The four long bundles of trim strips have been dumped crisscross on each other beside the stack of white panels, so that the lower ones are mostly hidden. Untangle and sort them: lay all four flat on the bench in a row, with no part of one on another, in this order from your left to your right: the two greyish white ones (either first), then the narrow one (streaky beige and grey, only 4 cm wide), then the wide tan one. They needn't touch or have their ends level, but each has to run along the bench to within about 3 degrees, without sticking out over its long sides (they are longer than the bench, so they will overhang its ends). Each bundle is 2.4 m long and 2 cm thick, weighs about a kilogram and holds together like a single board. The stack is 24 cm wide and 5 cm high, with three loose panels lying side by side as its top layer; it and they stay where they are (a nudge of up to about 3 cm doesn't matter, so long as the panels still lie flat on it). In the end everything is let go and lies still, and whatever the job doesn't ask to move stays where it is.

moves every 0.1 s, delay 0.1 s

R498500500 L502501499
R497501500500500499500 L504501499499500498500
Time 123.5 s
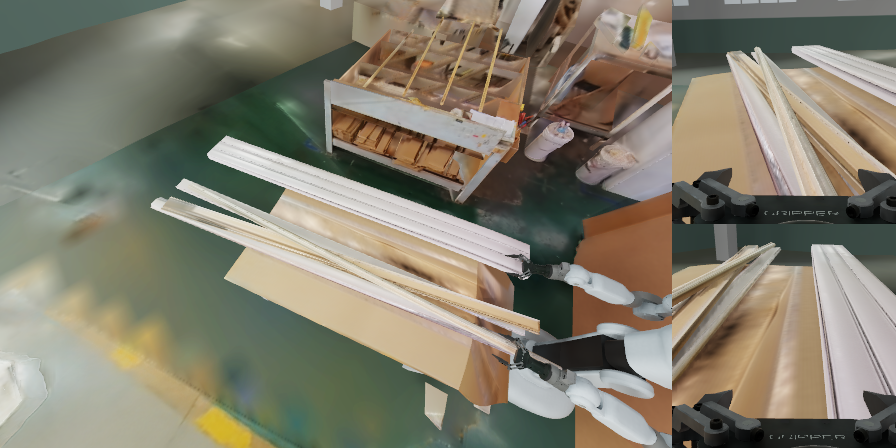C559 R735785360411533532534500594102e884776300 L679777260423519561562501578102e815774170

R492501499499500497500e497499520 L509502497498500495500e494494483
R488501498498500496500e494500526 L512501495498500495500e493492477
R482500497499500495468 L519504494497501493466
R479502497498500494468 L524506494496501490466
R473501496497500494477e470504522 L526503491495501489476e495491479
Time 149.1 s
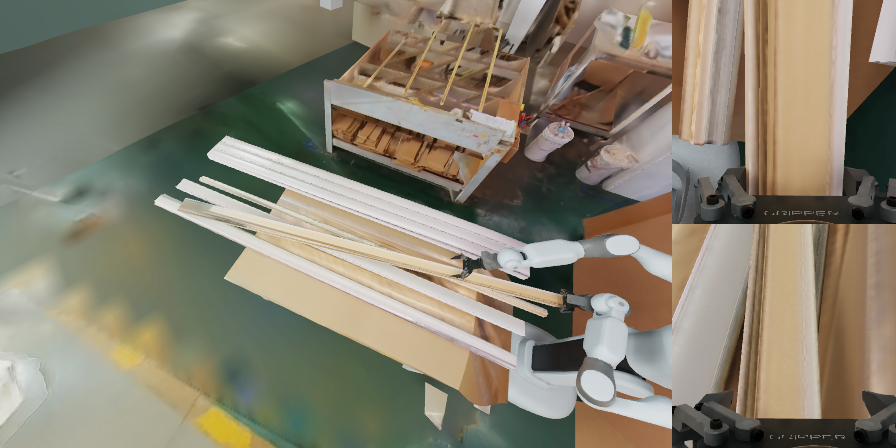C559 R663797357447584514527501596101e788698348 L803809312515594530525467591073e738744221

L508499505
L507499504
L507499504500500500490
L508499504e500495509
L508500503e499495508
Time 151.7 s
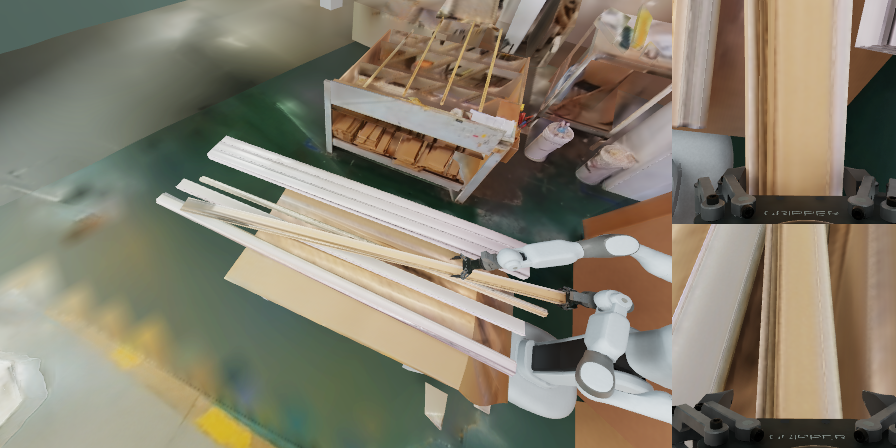C559 R662799357447584514527501596101e788700347 L808809315515594531524467591073e739743227

R499519497
R501522498
R501521500
R501516501
R500512501
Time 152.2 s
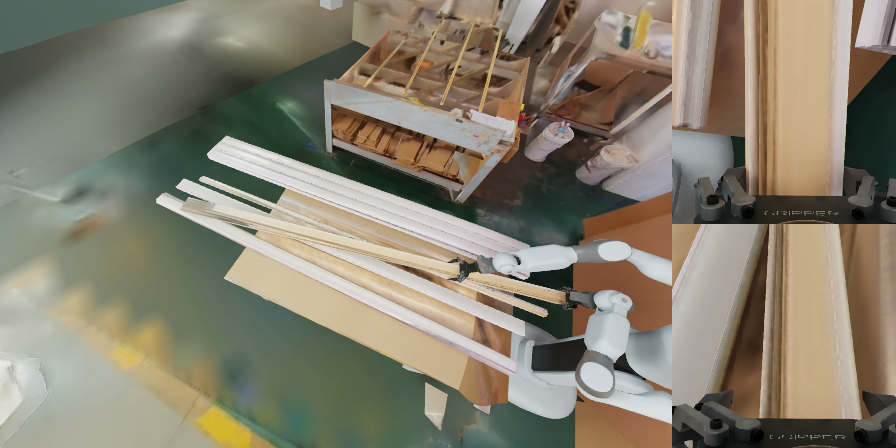C559 R662809355447584514527501596101e786705345 L808809315515594531524467591073e739742227

R500505501500500500460
R500502501500500500460e502505502
R500500500500500500460
R500501495498500500460
R500500495499500500460
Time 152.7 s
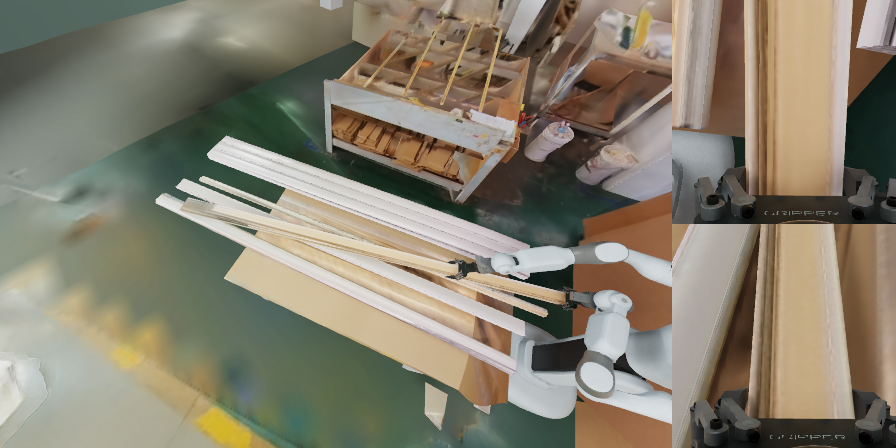C559 R662810357447584516527499596079e786708344 L808809315514594530524467591073e739742227

R500500495499500500460
R500500496
R500499496
R500498496
R500496496 L499499501
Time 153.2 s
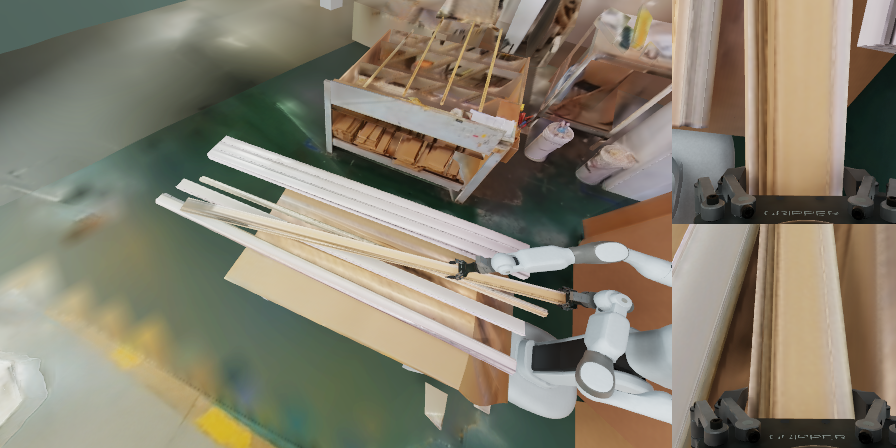C559 R663810357448584515528499596079e787708345 L808809314515594530524467591073e739742227

R499494496 L498500500
R498493497499500501490 L498500500
R497491497 L497501499
R497489497500499502490 L496502499500499501490
R496488497 L495502499
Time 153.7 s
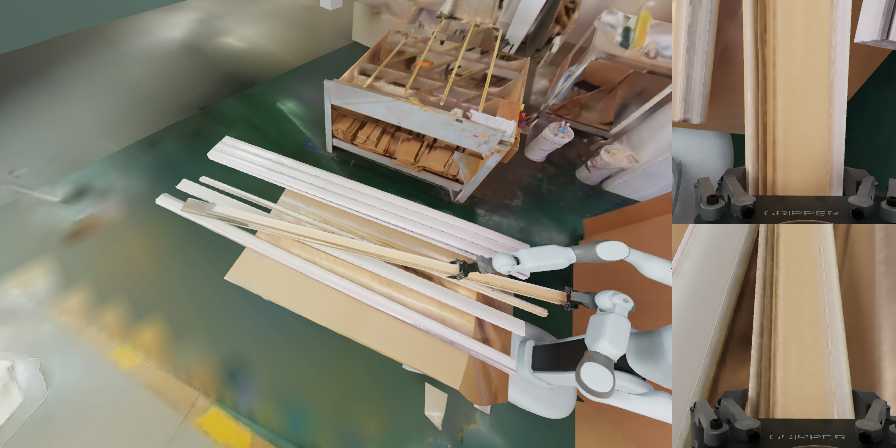C559 R664809357448584515528500596079e787707346 L809808314515594531525466591073e739742227

R495487497 L494503498e496495500
R494485498 L492504498500499502490e496495500
R493484498500500503490 L491505498500499503490
R493484499500500503490 L491507497499499503490
R492483500500500503490 L490507497499499503490
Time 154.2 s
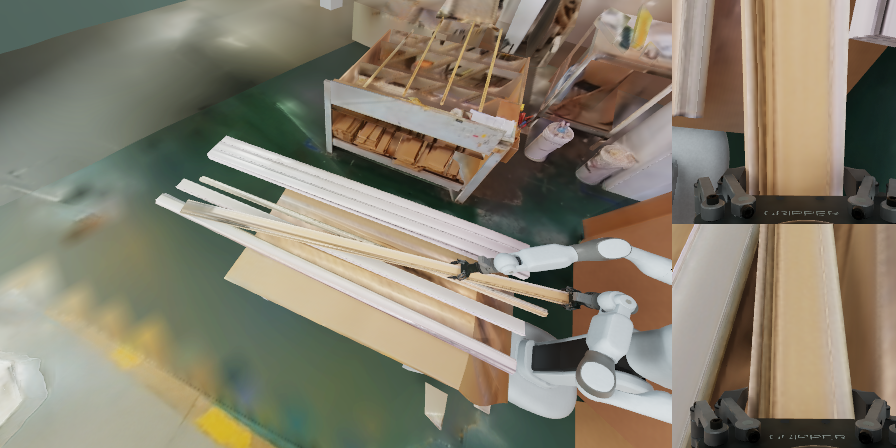C559 R665808356448584515527500596079e788705347 L810807314515593532525465590074e738741227

R491482502 L489507497499498503490
R491483502500501503490 L489508496498498502490
R491484503500501503490 L489508496498498502490
R491484504500501503490 L489508496498498502490
R490484504500501503490 L488508497498498502490
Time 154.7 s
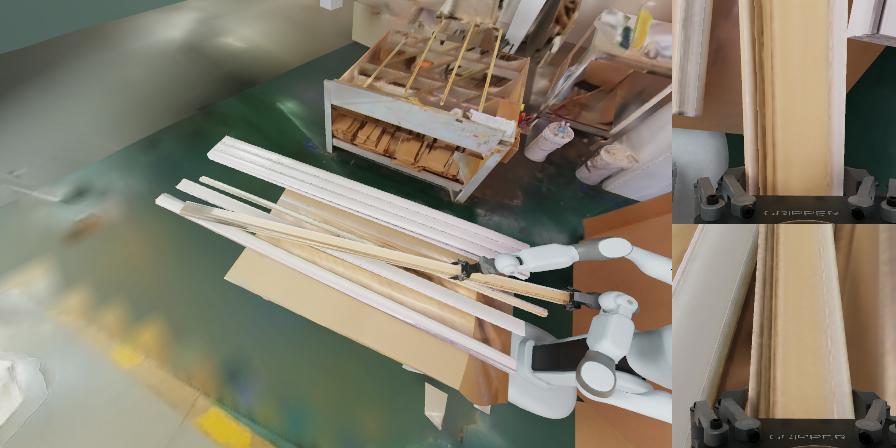C559 R665807355448584514527500596079e788705348 L810807315515593533525464590074e738741227

R490484504500501503490 L488508497498498502490
R490485504500501503490 L488508497498498502490
R490485504500500503490 L488508497498498502490
R490485504500500503490 L488508497498498502490
R491485504 L489509496498498502490
R492485506501501503490 L489509496498499502490
R492485506501501503490 L489509496498499502490
R491485505 L489509496498498502490
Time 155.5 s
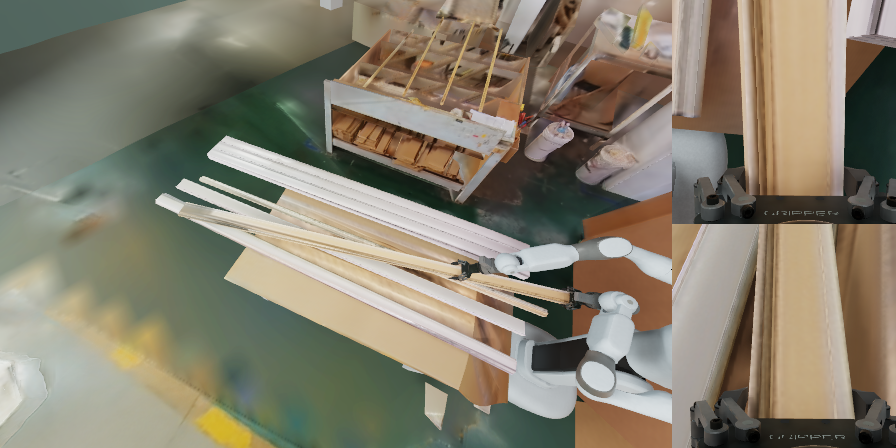C559 R665807355447584514527501596079e789705348 L810807315515593533526464590074e738741227

R490485504 L488509495498498502490
R490485504 L488509495498498502490
R491485504 L489509495498498502490
R491485504 L489509496497498502490
R491485504 L489509495497498502490
R491485504 L489509495498498502490
R491485504 L488509495498498502490
R491485505 L488509495498498502490
R491485505 L489509495498498502490
R491485505 L489509495498498502490
R491485505 L489509495498498502490
R491484505 L489509495498498502490
R491482504501501503490 L489510495498498503490
R491480504501501503490 L489510495498498503490
R490479505501500504490 L488510496498498503490
R490479506501500504490 L488509496498498503490
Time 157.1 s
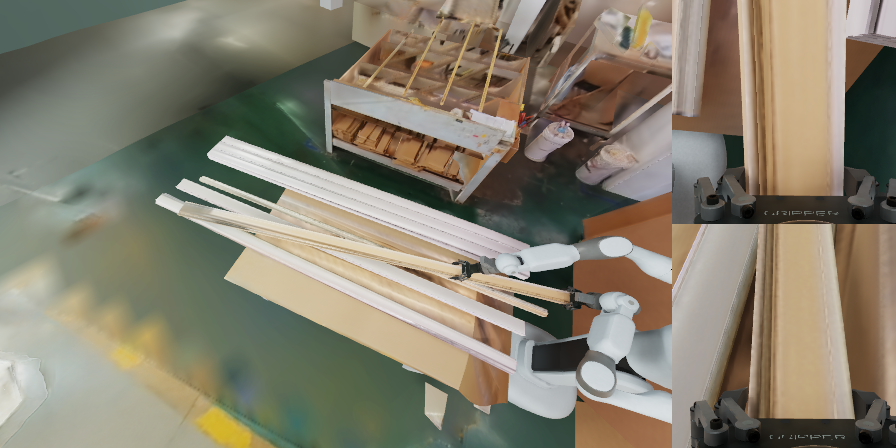C559 R665806354447583514527500596079e789704349 L810807315514593534526464590074e738741228

R491479507501501504490 L488509495497499503490
R492479509501502504490 L488509495497499503490
R493481513501502504490 L488510495498500503490
R494482517501503503490 L488511495498501503490
R496483522501504503490 L488510495497501503490
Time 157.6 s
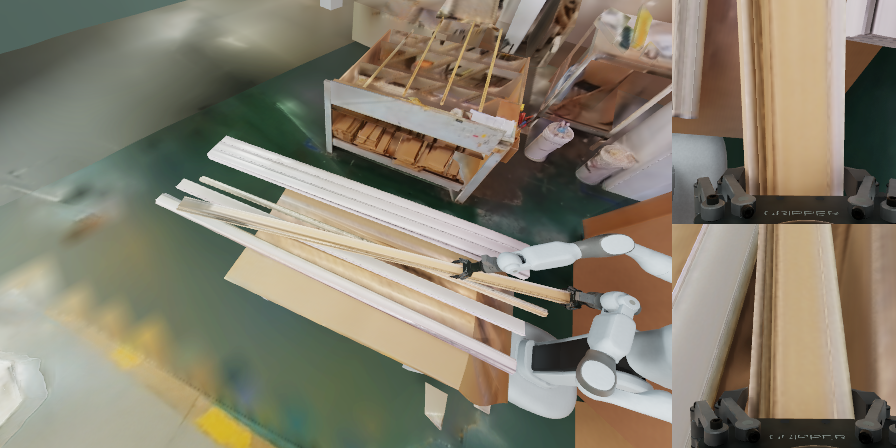C559 R666804357446583515528501596079e791703351 L810807315514593534528463589074e738741228

R497483525501505503490 L488510495497502502490
R498484526501505503490 L488510495497502502490
R498484527501505503490 L488510495498502502490
R497484526501504503490 L488510496498501502490
R497484525501504503490 L487510496497501502490
